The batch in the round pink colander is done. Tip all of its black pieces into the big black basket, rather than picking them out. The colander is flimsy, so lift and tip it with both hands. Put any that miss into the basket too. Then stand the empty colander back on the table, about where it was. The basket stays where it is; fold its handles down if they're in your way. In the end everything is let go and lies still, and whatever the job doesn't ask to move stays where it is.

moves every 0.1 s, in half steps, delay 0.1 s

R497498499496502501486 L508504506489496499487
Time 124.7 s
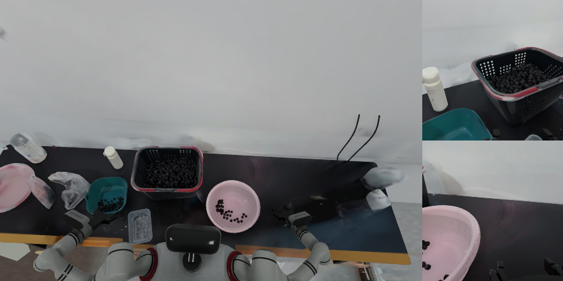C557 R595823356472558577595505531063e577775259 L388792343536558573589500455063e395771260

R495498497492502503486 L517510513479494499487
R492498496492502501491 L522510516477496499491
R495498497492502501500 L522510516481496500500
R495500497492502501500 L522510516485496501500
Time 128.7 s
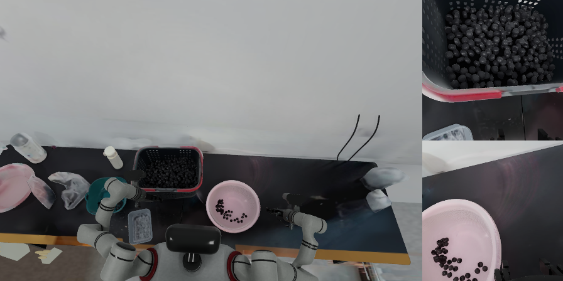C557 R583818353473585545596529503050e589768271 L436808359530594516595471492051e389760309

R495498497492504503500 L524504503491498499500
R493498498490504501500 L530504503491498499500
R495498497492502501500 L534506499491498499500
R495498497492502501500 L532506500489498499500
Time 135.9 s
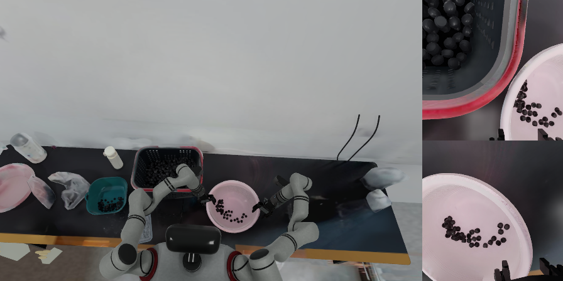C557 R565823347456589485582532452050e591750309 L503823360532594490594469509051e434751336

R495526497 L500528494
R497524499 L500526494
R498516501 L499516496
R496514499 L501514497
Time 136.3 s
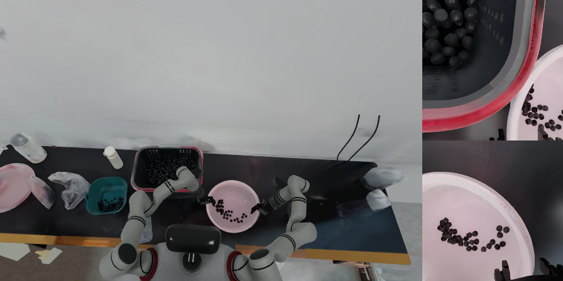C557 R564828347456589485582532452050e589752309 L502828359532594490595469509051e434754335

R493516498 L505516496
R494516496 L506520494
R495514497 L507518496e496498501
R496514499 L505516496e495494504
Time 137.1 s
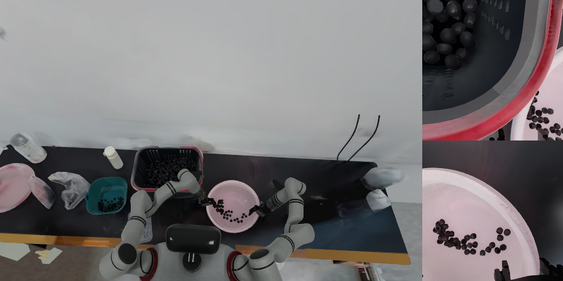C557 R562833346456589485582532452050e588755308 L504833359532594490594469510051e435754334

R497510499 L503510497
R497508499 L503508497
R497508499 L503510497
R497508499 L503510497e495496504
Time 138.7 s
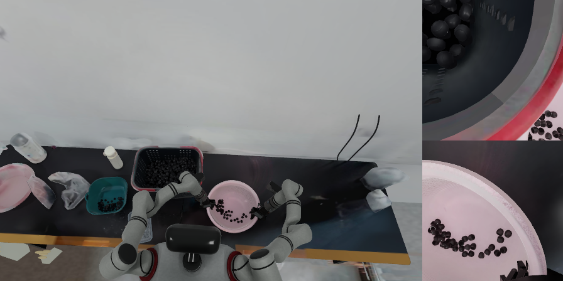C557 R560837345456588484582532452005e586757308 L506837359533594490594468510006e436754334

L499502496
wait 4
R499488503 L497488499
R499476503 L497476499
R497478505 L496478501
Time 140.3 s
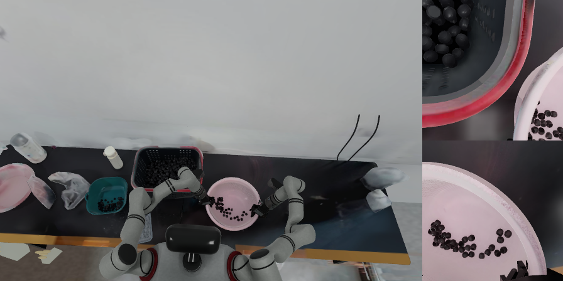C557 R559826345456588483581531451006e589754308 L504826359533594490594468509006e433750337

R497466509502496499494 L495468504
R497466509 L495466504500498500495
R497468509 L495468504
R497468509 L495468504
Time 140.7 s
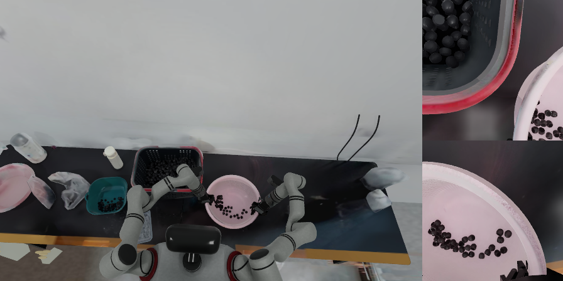C557 R558820346456588483582531452006e589752310 L503820359533594490594468510006e432747338

R498476507 L495476504
R497476509 L495476504500498500495
R497472509502496499494e508476506 L493472504
R496468512e511472509 L494468506500496500495
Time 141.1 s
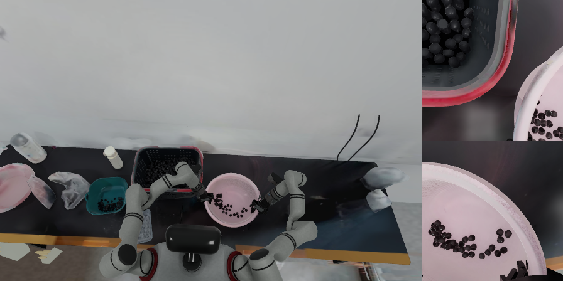C557 R557815347456588482582531452006e590750311 L503816360533594490594468510006e431745339

R496468514 L493468504
R496470512504496499494 L493468504502496499495
R496470512 L493468504
R495468510502496499494 L493468504500496500495
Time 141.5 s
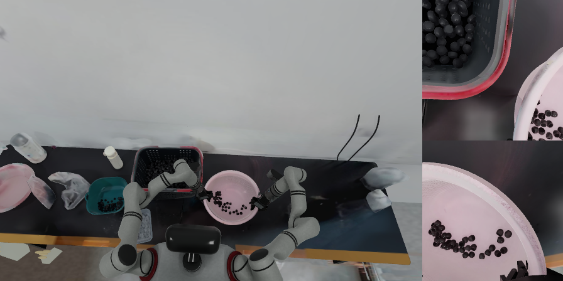C557 R556810349457589483583531454006e591745313 L501810360533594492594468512006e430743340

R497476509 L495476504
R495478510503496501494 L493478504
R494476513e505470509 L491474505502496499494
R492472515504494499494e504466511 L489470506502494499494
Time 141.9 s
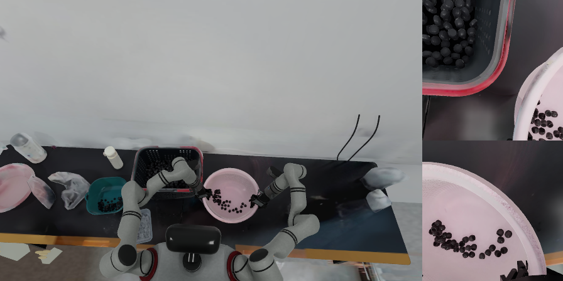C557 R555805351457589482584532456006e590742315 L500806361533594492594468514006e429740341

R493470517504494499494 L492470507504494499494
R492472515504494499494 L489470506
R492472513 L489472506502496499494
R492472515502494499494 L489472506
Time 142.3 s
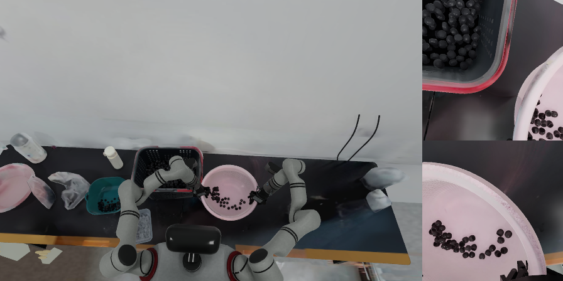C557 R553800353458589483585532459006e590737318 L498800362533594495593468516006e426738341

R495480510 L493478504502496499494
R494482513504496499494e502474506 L491480505504496499494
R492480515506494500494e502472506 L489478506504494499494
R490476520506494500494 L487474511504494499494
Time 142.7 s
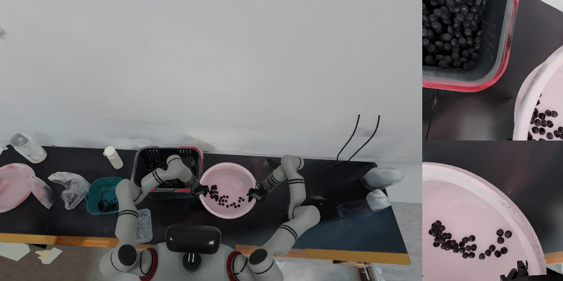C557 R552796356459589482587532462006e588733320 L496796362534594498593467518006e424737342

R489478518504494499494 L486476509504494499494
R489478518504494499494 L485476507504494499494
R489478518506494498494 L486476509504494499494
R489478516506494498494 L486476509504494499494
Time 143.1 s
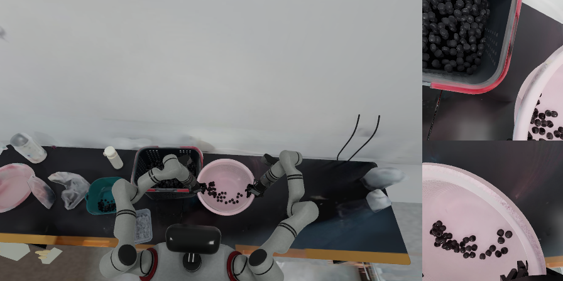C557 R549792360459590484588534466006e586730323 L493792364534594502592466521006e422735342

R494484513504494499494 L491482505504494499494
R492486513504494501494 L489484506504494499494
R487486517506494500494e492476509 L486484509506494498494
R483486520506494500494e490474509 L480482511506494500494
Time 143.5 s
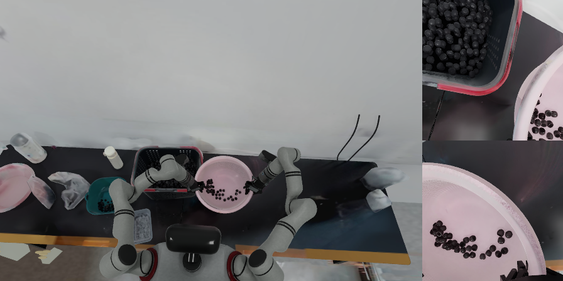C557 R547789362460590485589535470006e584727325 L491789365534594505591466523006e419734342

R484484522508494499494 L483482512506494500494
R484484522508494499494 L483482512506494500494
R484484522508492499494 L483482512506494498494
R484484522506492500494 L483482512506492498494
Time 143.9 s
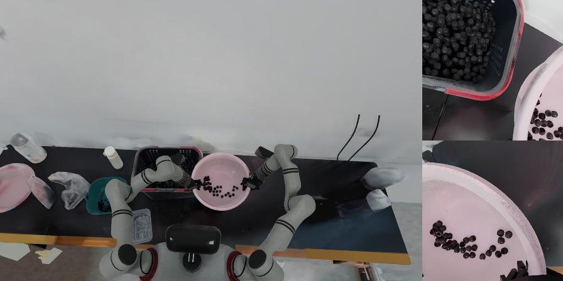C557 R544786366460591488590536475006e582724327 L488786367534593511590465525006e416733341

R489490516504496499494 L488488508506494500494
R489492516506496498494 L486490509506496500494
R483492518508494499494 L480490511506496500494
R480492521508494499494 L479488513508494499494
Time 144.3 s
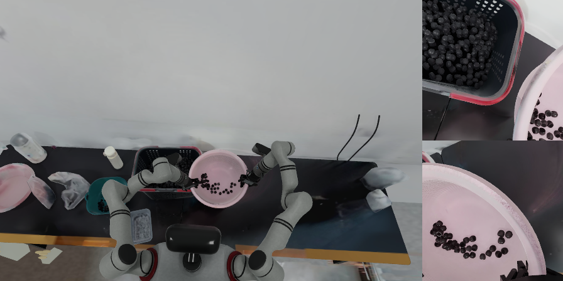C557 R541784370461591490591537480006e579722329 L485784369533593516589463526007e413732341

R482492523508494499494 L479488513508492499494
R482492523508494499494 L479488513508494499494
R482492521508494499494 L479490513508494499494
R482494521508494499494 L479490513508494499494
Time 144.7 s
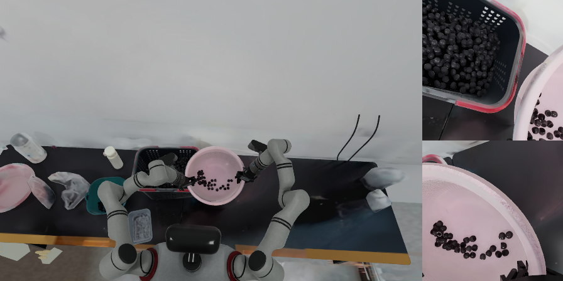C557 R536782375461592494591538486006e576720331 L480783371533592523588462527007e410732340

R487496517506496500494 L484492509504496501494
R487496517506496500494 L485492511504496501494
R483496520508494499494 L481492513506494500494
R480496521511494501494 L477494514509494501494
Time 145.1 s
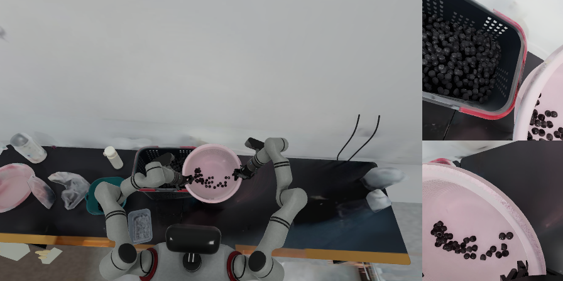C557 R533781378461592497591539489006e574720332 L478782373532591527588461528007e407732339

R480498521509496501494 L477494514509494501494
R480498521509496501494 L479494513509494501494
R480496521508494499494 L477494514508494499494
R480496521510494499494 L477494514508494499494
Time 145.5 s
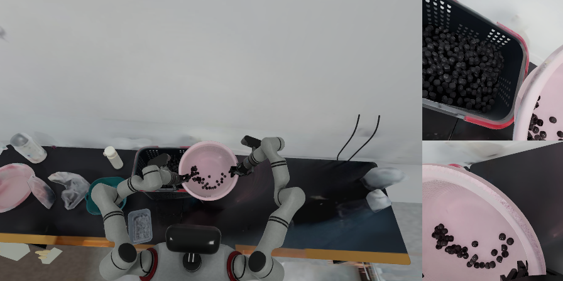C557 R529781382460591501591540494006e573720332 L474781375530589534587460528007e404733338

R486498515508496499494 L483496512506496500494
R486500515506496500494 L485496511506496500494
R483500518509496501494 L481496513509496501494
R479500520509496501494 L476496516511496501494
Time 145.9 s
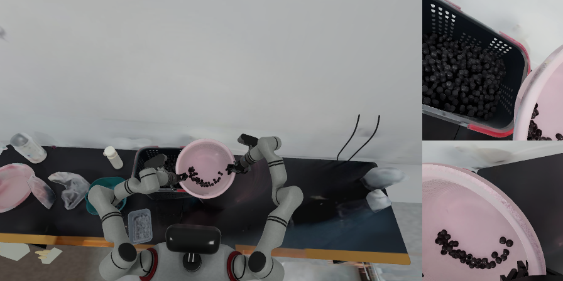C557 R526780386459591505591541499006e571720333 L470781378528588539587459528007e402733336

R479500520509496501494 L478498516509496501494e486514490
R477500520508496499494 L476498516509496501494e488514489
R479500520510496499494 L477498514509496501494
R479500520511496501494 L477498514509496501494
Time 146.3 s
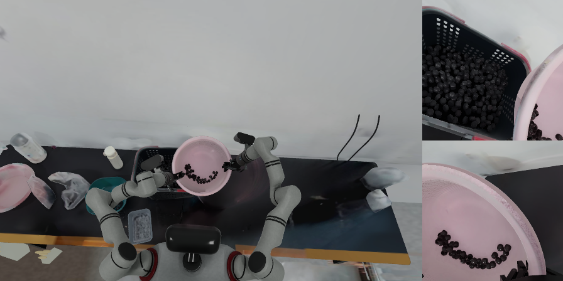C557 R521780390458590510591542503006e569721334 L466780380526585545587458528006e399735334

R486500515507496502494 L483498512506496500494
R484500516506496500494 L483498512506496500494
R480500517509498501494 L479498513509496501494
R477500520511496501494 L476500516509496501494
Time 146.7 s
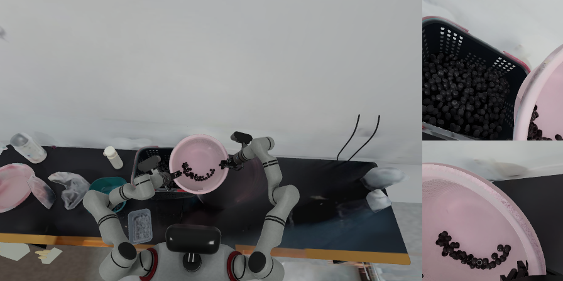C557 R517780393457589514590542507006e568722334 L462780383525583550587458527006e396737332

R479502520509496501494 L476500516509496501494
R477502520511496501494 L474500517509496501494
R477502518509498501494 L475500514509496501494
R477502518509496501494 L475500514509496501494
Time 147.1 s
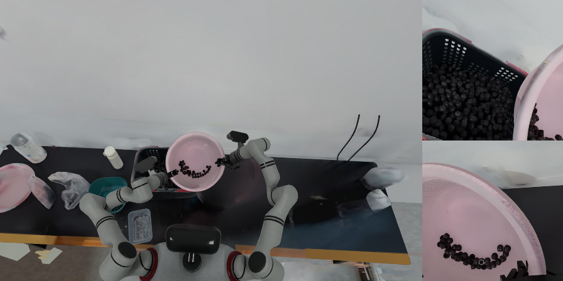C557 R513781397456588519590543512006e567723335 L458781386523580556587457526006e393738330

R484500514507498502494 L481498513507498502494
R484502514509498501494 L481500513507498502494
R480502517509498501494 L478502516509498501494
R477504518509496501494 L474502517509498501494
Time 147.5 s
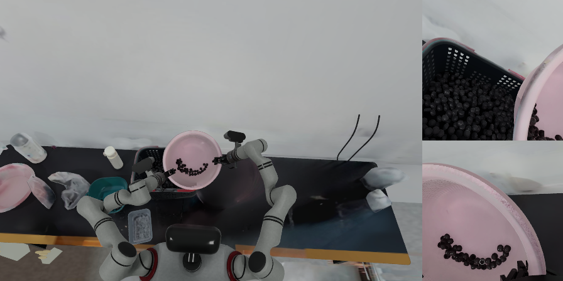C557 R509781400454586523589543515006e567725335 L454781388521577560587457525006e390740327

R477502518511496501494 L473500515509496501494
R477502518511498501494 L473500515509496501494
R477504518511498501494 L474502517511496501494
R477504520509496501494 L474502517511498503494e489520478
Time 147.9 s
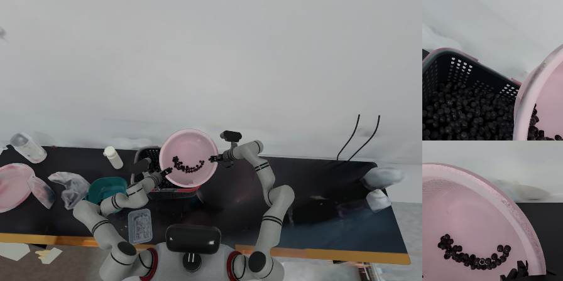C557 R504782404453583528588543519006e565727335 L450782391519573565587456523006e387742323

R485504513507498502494 L481500513507498502494
R485502511507498502494 L481502513506496500494
R480504517509498501494 L478502516509498501494
R477504518511498501494 L473504515509498501494
